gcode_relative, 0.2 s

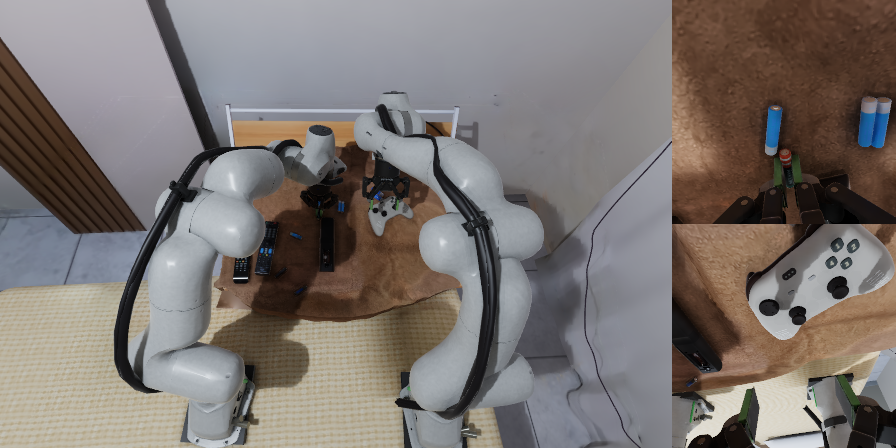R 510 -150 150, -50 -2 -86, 4 -100 0, 75. L 571 58 13, -18 2 -98, -10 -100 0, 10. Camera -121 -5 1112, 51 0 -86, 4 -100 2

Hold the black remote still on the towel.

T1 G91 G1 X0.0 Y0.0 Z0.0 A0.0 B0.0 C0.0 S74.5
T2 G91 G1 X0.2 Y-0.1 Z7.0 A0.0 B0.0 C0.0 S0.0
